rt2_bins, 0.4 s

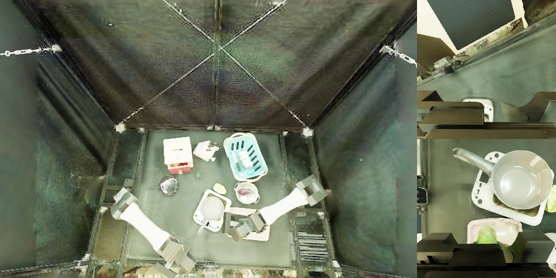R -154 -141 35, 5 40 -91, 99 -11 1, 46. L -218 120 119, -2 -2 -100, 46 89 -3, 74. Camera -238 15 1235, 43 0 -90, 0 -100 0

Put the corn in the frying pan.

0 129 138 164 127 127 127 255 128 128 128 128 128 128 0
